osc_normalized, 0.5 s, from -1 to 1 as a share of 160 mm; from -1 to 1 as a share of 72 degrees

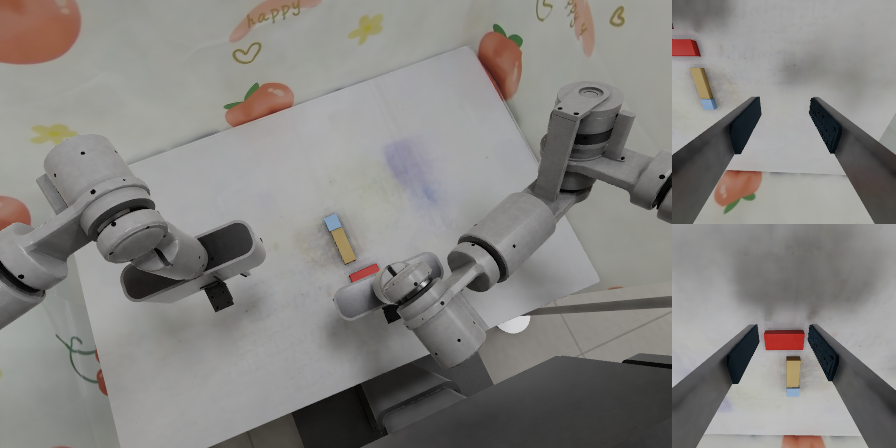R 250 -20 57, 7 -1 -100, 0 100 -1, 51. L 355 202 164, 0 -1 -100, -1 100 -1, 50. Camera 216 73 833, 22 -9 -97, -39 -92 0

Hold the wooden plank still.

[-0.014, 0.004, 0.001, 0.003, 0.001, 0.003, -0.08, 0.006, -0.080, -0.046, 0.006, 0.013, -0.002, -0.05]
